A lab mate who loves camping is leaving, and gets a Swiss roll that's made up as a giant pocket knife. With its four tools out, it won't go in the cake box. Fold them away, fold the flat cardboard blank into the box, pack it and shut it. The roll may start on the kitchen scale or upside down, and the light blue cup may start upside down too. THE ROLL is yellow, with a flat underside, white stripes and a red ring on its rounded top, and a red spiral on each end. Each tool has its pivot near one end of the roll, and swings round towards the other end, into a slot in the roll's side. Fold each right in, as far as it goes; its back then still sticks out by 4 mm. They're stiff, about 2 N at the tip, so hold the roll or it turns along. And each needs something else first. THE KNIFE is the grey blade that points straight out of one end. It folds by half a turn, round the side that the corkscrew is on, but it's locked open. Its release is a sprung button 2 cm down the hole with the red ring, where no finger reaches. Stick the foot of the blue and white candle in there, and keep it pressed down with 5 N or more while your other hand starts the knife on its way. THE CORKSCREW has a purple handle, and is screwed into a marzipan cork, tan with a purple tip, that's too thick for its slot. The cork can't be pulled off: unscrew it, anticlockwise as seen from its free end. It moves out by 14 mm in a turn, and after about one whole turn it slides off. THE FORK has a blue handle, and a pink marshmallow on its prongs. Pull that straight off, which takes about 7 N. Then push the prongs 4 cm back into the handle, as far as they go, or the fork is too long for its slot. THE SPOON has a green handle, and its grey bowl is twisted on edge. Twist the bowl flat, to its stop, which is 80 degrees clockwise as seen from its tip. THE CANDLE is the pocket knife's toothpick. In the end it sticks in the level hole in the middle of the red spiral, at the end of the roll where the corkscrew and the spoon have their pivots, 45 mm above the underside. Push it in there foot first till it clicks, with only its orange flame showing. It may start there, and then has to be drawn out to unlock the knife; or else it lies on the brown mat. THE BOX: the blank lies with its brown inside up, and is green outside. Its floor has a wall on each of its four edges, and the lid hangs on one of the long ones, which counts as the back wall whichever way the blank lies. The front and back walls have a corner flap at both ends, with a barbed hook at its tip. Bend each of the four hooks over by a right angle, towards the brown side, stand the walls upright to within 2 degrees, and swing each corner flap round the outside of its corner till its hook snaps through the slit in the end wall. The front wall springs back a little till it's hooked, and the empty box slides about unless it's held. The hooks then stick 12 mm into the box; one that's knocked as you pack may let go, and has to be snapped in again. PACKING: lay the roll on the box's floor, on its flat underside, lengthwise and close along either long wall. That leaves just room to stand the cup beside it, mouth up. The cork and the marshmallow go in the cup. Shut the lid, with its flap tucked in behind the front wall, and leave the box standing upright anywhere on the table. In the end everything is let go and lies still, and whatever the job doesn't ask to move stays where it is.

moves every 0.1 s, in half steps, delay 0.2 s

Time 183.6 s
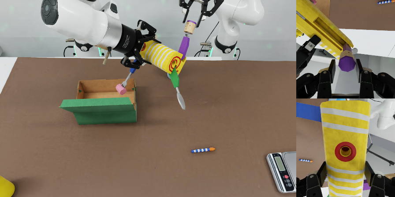C553 R506629392568566532542429557068e416593482 L532607399468566432595522477035e625589534

R503496505 L500504503501500498470
R503496505 L500504503501500498470
R503496505 L500504503
R505498504 L500504503
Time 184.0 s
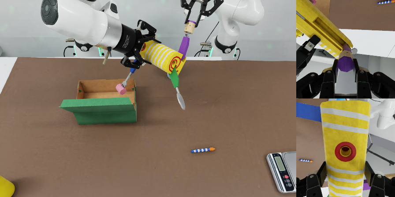C553 R506629392568566532543429556068e416593482 L532607399468567433595522477030e625589533

R503498503 L500504503
R503498503 L500504503
R504498501 L499504504
R504498501 L499504504
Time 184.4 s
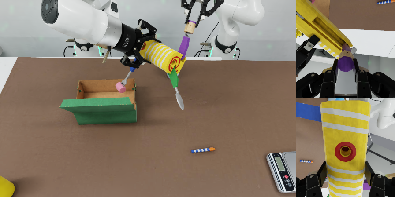C553 R506629392568566532544429555068e416593482 L532607399468567433595522477030e625589533

R504498501 L500504503
R504498501 L500502503
R504498498 L500502503517468530490
R504500498 L500502503532438561490
R503500497 L500502503543414586490
R503500497 L497504503547404597490
R503500497 L497502503548400601490
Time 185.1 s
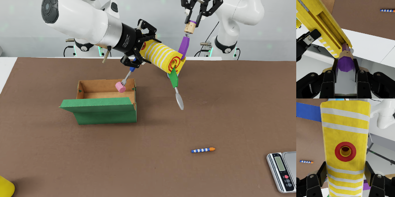C553 R506629393568566532544429555068e416593482 L532607399469567433592539496030e624589534

R505500497 L496502505549398604490
R507500498 L496500505547396605490
R508500499 L498500506547396605490
R510502501 L498500506547396605490
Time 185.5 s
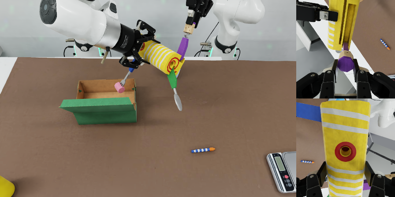C553 R505629392568566531545429554068e416593482 L532608398469568433549571550030e618589537

R511502499 L499500507546396607490
R511502499 L498498506546396607490
R510502501 L498498506546396607490
R510504501 L498498506546396607490
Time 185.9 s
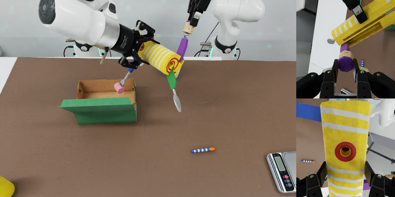C553 R505629391568567531545429554068e416593482 L532608398469568434476562575030e611590541

R510504501 L496498505546396604490
R510504501 L497496503546396604490
R510506501 L497496503546394604490e439522529
R510506501 L499496502546394604490e437524528
